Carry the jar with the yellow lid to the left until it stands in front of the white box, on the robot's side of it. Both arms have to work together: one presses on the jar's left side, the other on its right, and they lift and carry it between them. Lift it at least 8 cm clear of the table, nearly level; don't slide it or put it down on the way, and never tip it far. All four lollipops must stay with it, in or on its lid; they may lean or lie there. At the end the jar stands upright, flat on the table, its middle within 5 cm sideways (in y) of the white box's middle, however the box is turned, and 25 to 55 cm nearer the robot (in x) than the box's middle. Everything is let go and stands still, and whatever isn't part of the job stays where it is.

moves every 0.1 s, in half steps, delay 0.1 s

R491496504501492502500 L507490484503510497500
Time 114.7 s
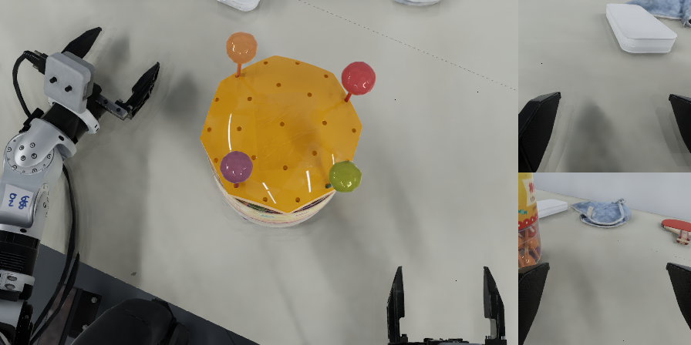C579 R550683260501500600600490499082e521676179 L462701328552519583585496448082e431684243

R483494507503484503500 L514478469504520494500
R472490511505472507500 L522464451509530490500
R468488512507468508500 L528456444510534487500
R464486512507466508500 L530454439511538485500
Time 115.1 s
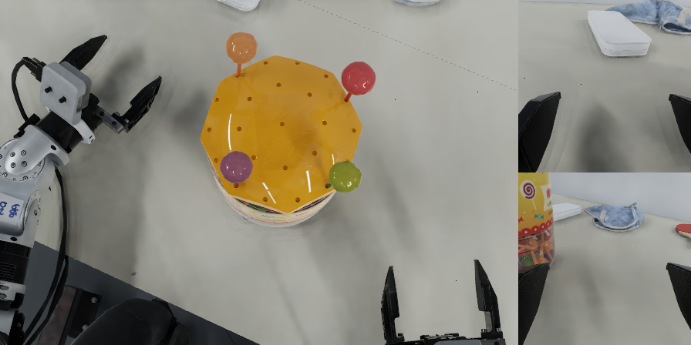C579 R546681262487498599599492513082e523676180 L465697321565513575576494436082e429684241

R464486512508466510500 L529454437511540485500
R464486512508464510500 L528456435511540485500
R466486511508464510500 L528458435511538485500
R466486511505466509500 L528458435511538485500
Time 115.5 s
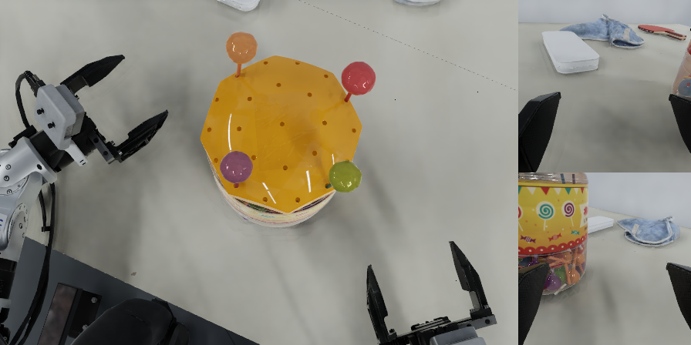C579 R539679264467492594594496533082e528676184 L470689310581502558558492419082e426683237

R466486511505466509500 L527460436509538486500
R464486512505466509500 L526462434509538486500
R466488511506466510500 L526462434509538486500
R480492508505478507500 L516476457507526491500
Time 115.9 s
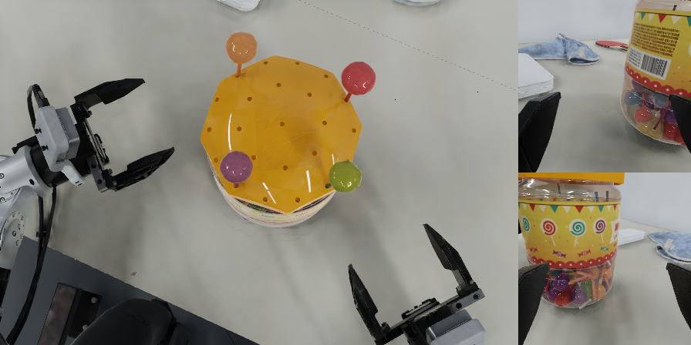C579 R533676266449487585586498552082e531677188 L476682298592492538537493407082e424683236

R481494507503480507500 L513478463505524492500
R481492507504480505500 L513482463503522492500
R480490508504478505500 L514478460505522492500
R489494504501486504500 L509484473504514494500
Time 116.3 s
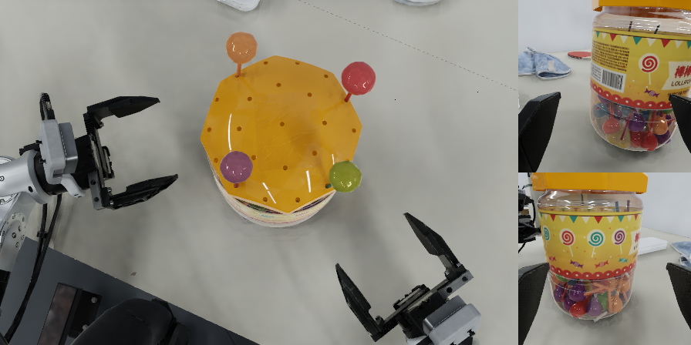C579 R529675267439483577579499562082e533678192 L479678292596486524523495403082e424683236

R491494504501488504500 L505490479503512497500
R491494505503488503500 L505492481501512497500
R490492506503488503500 L505492479500512496500
R491494505501490504500 L504490481500510496500
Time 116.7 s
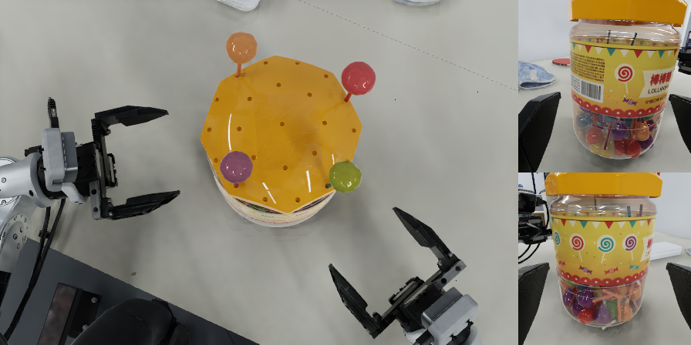C579 R527675268434481573574500567082e534678194 L480676288597483516516497401082e423682236

R493492505501492502500 L504492483500508496500
R493492505503492501500 L505492485501508497500
R493492505503492501500 L503494486501508497500
R495494504503492503500 L501494487501508497500
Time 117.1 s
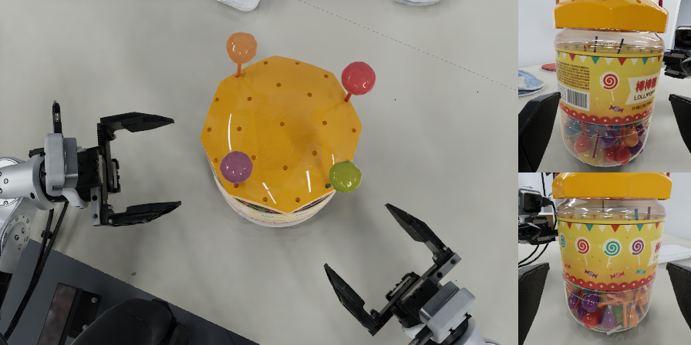C579 R526674268431481570571500570082e535678196 L481675285598481511511498401082e423682236

R498494505 L502496493
R500496504e511494502
R501494504e511492500
R501494502
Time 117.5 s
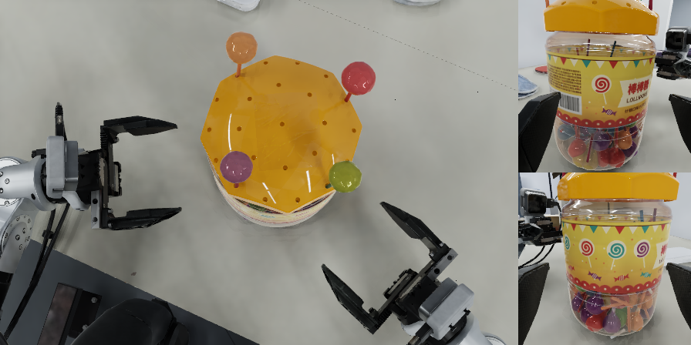C579 R525674268429480567569500573082e535678197 L481674284598481509508498400082e423682236

R501494504
R503496503
R503496503
hold
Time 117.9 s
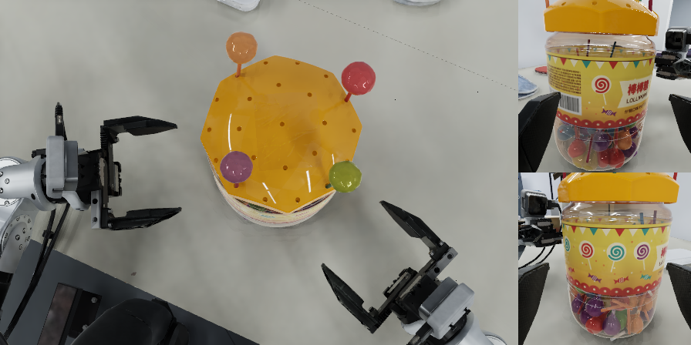C579 R525673268429479567569500573082e536677197 L481674284598480508508498400082e423682236

hold
hold
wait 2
R487504527 L520504514
R474506553 L544506526500498500500
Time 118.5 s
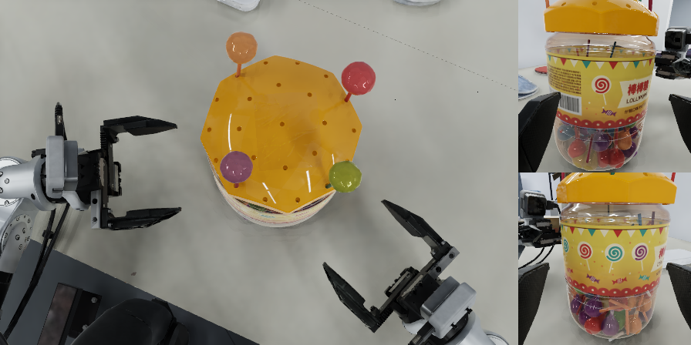C579 R525673270429478567569500572082e536677198 L482674285598480508508499400082e424683237

R473510551 L544510526
R471512537 L544514513
R469510529 L543512507
R460508518497496497500 L544510485499504503500
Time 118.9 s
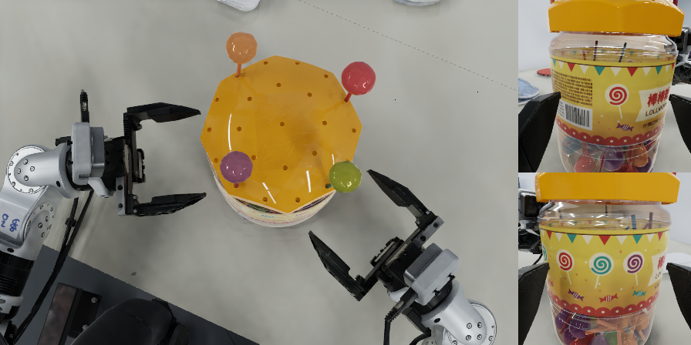C579 R521674278430478568570500572082e535679203 L490674289597479509509499400082e428684240

R456508502498492494500 L534512467500508504500
R457498489502490495500 L527500453505510502500
R457492484506490498500 L527490442508516499500
R461460483514488503500 L522454446512518487500
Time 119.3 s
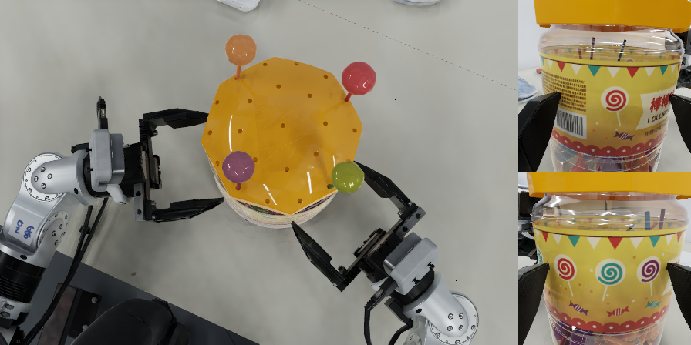C579 R518674279431480569571500571082e534679203 L492675286597481512512499401082e429684239

R466428483520486507500 L519420454515520477500
R461400483523482510500 L511392457515520473500
R457382484524480512500 L505378457513518473500
R443382486522478513500 L490382459510516477500
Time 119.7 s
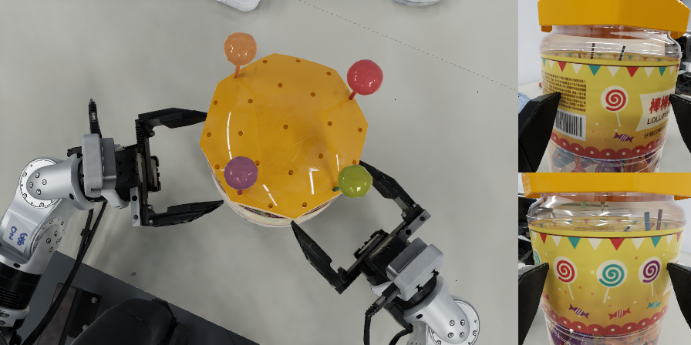C579 R517664278432473569571499570082e535679202 L491663285595472512513501401082e427684238

R432378486520476514500 L476382460509514479500
R409386486520470514500 L454394458510510481500
R394400486517466511500 L439410459509506486500
R383434487514464508500 L432444462510502492500
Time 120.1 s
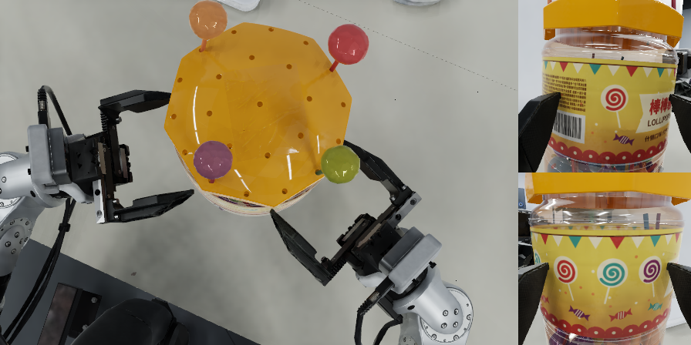C579 R508647279431463562567499574082e536678206 L482647285591463517519501402082e422681238

R382464488510464503500 L430468465510502498500
R394484486506468500500 L446484465511504500500
R400506485506470493500 L451506468510504505500
R402524485505470492500 L455524468511506506500
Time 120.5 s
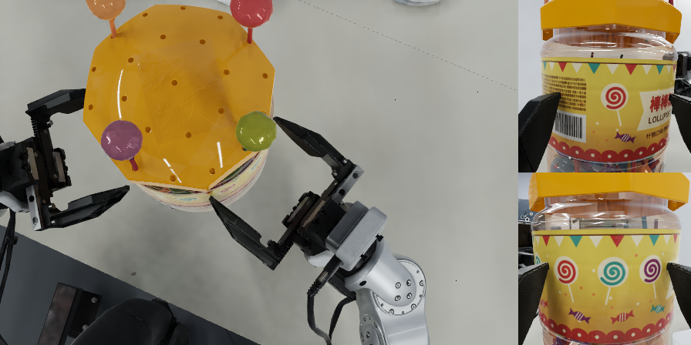C579 R496644281426461555560500580082e534679212 L469645285589463525528501404082e417679231

R407530487505470492500 L462532470509506507500
R417542485505472490500 L475544473509508512500
R425552484504474488500 L483556472510510513500
R433550483504476488500 L490558474508512514500
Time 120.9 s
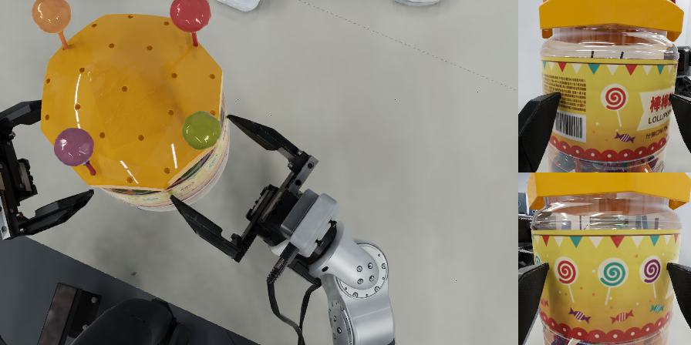C579 R487653283421466551555499584082e530681215 L460654285589467532534501406082e417678225

R441556482504478488500 L501564474506514515500
R447560480505480490500 L509570473506516515500
R455540479506482493500 L515552473506518510500
R460530479504482494500 L520546473504518511500
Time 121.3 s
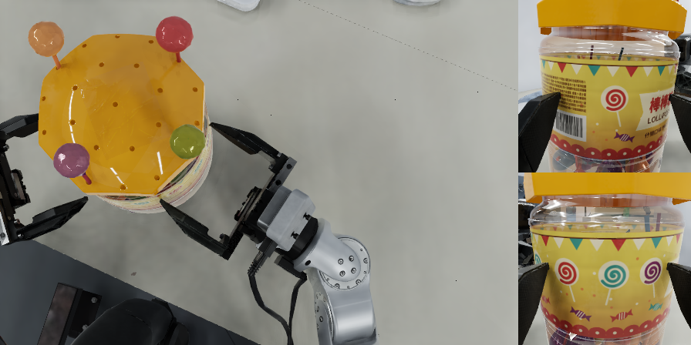C579 R483666284418474551553499585082e528682215 L457666285590475535537501407082e419679223

R462526478504482494500 L526540473504520511500e495498504
R462536478499484492500 L528550472499520513500e493494503
R460534479498484490500 L529550469494520513500
R460518479500482494500 L529534469497520510500
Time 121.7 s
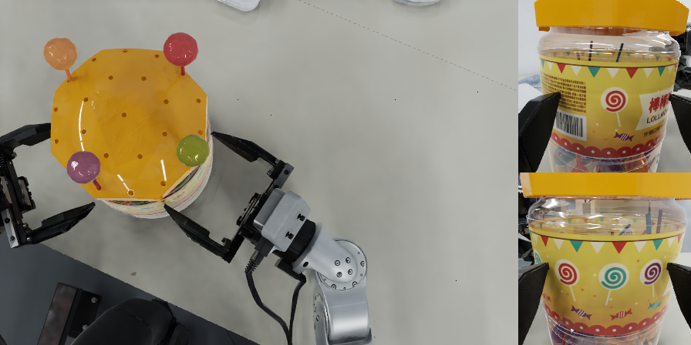C579 R483674284417480552553500585082e527682214 L457674285591481536536501407082e419679223

R466504485503484497500 L522516481500518504500
R472502489499486498500 L516512487499518503500
R477502492500486500500 L513506490498516501500e487494516
R478502493498486501500 L510504494497512499500e485492512
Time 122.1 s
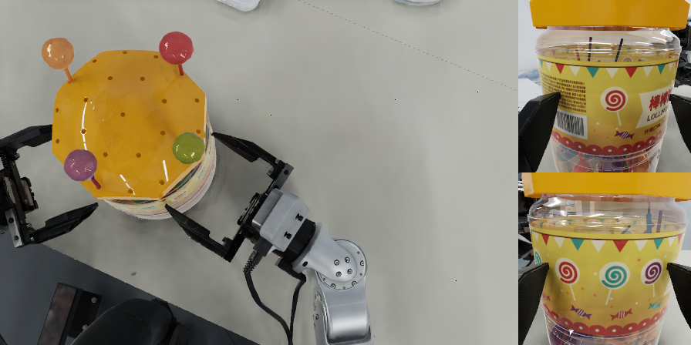C579 R484674284417480551553499585082e527682215 L457675285592482534535502406082e418679223

R481502495498488501500 L507504497497508497500
R483502494498490501500 L504504500497506497500
R485504495498492501500 L501504504495504498500
R486504497498492501500 L500504504
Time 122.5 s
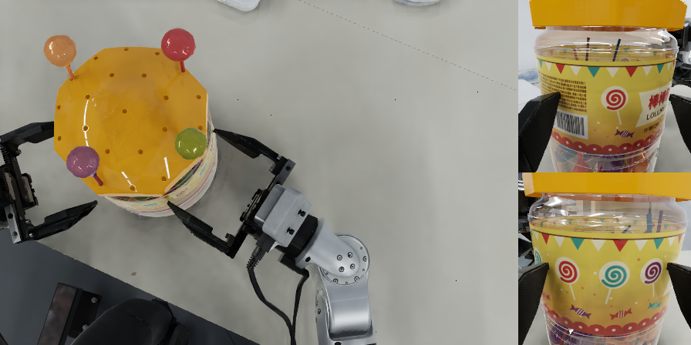C579 R484674285416480550552498586082e527682216 L457675286593481532533501406082e417678225

R486504497497492499500 L499504503
R485504495497492499500 L500504500
R485502495497494499500 L502504499
R486502492498494501500 L502504499
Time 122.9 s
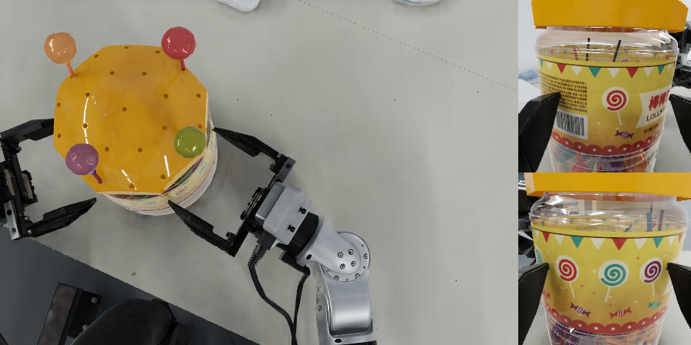C579 R484674285416480550551498586082e527682216 L457675286593481532532499405082e416678226

R484502493498494501500 L501504497
R486502492498494501500 L501506497
R487502494497494499500 L503504497
R487502494498494501500 L501504497
R489502494500494500500 L501504497
R489502494 L501504497
R489502494498494501500 L501504497
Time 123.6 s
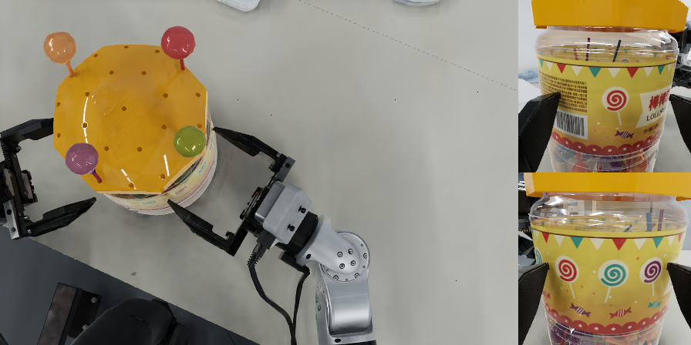C579 R484674286416480550551499586082e527682216 L457675287593481532532499405082e416678226

R487502494497494499500
R487502494
R505500490500498500500 L488500496
R523500487500500500500 L476500492
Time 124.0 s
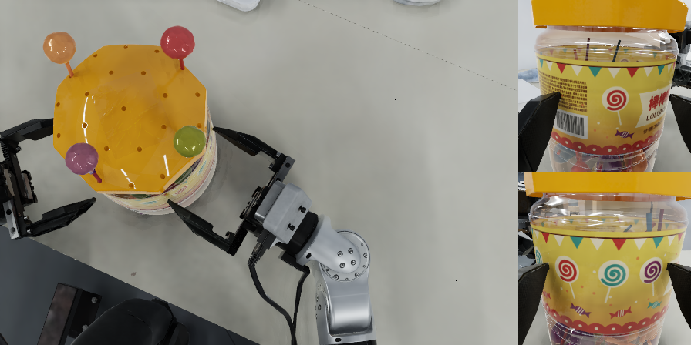C579 R484674286416480550551499586082e527682216 L457675286593481532532499405082e416678226

R521500488 L476500494
R526494490 L469496497504494499500
R529490491 L464492501504492499500
R530492488 L464490501506492500500e479482495
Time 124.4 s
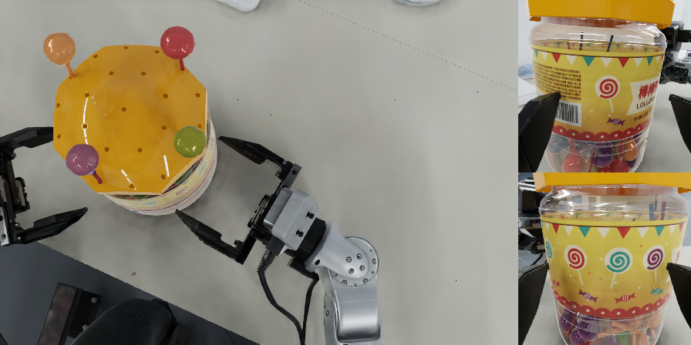C579 R487676283414482548549501587082e529682214 L454676284594481529529497404082e415677225

R526490490 L467492502504492500500e478480498
R522490491 L471492503506492498500
R522492491 L475492503503492497500
R520492492 L475492503504492499500
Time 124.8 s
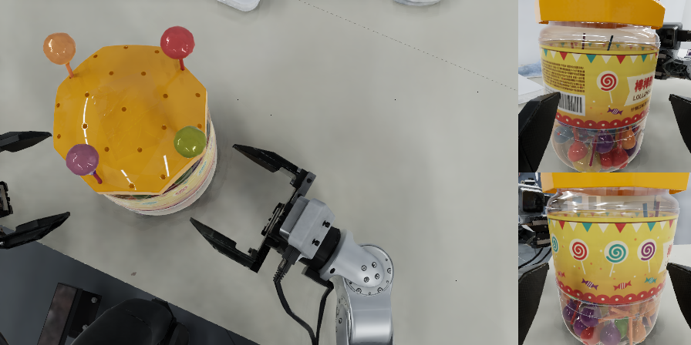C579 R490676281414482548549501587082e530681212 L450676283594481529529498404082e413674225

R520492492 L474492504504492499500
R517490495 L474492506504492500500e486484501
R514492497 L481492507504492500500e486486501
R509492501 L488492507504494500500
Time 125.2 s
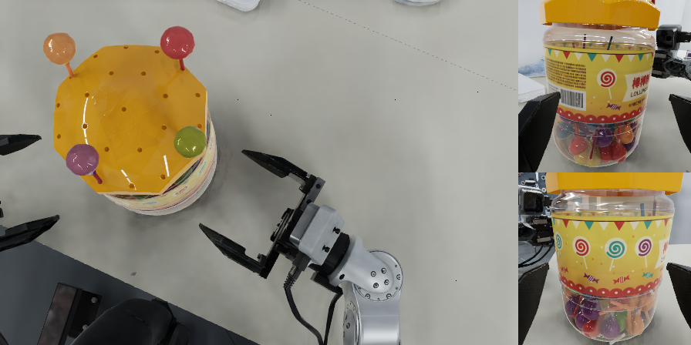C579 R492675280414481548549501587082e531681211 L447676282594482528528498404082e412673225

R507494502 L490492508505492496500
R507494502 L490494508504492499500
R507492502 L491494510504492499500
R506496500 L492494507502494499500
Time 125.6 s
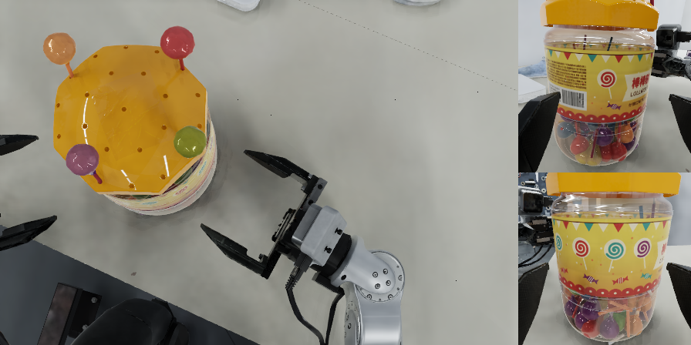C579 R493675280415481548549500587082e531681211 L447675282594481530530498405082e411673225

R504496500 L495496504
L497498503
hold
hold
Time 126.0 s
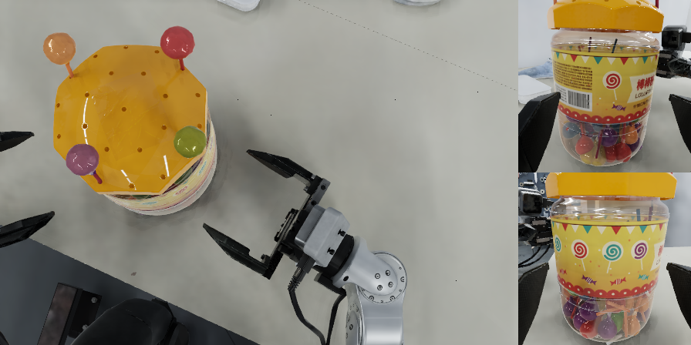C579 R493674280415480549550500587082e531681211 L446675283593481531532499405082e411673225

hold
hold
hold
hold
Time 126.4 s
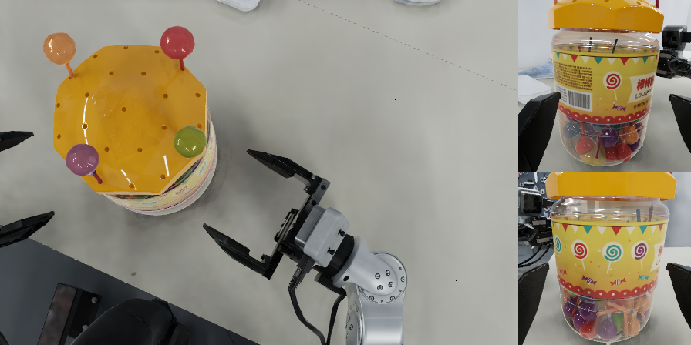C579 R493674280415480549550500587082e531681211 L446675283593481531532499405082e411672225

hold
hold
hold
hold
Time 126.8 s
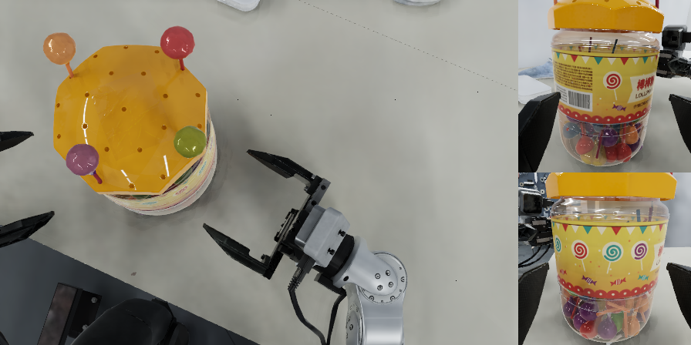C579 R493674280415480549550500587082e531681211 L446675283593481531532499405082e411672225

hold
hold
hold
hold
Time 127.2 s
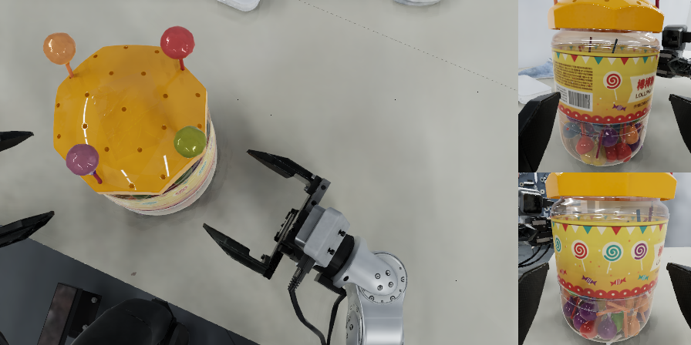C579 R493674280415480549550500587082e531681211 L446675283593481531532499405082e411672225

done
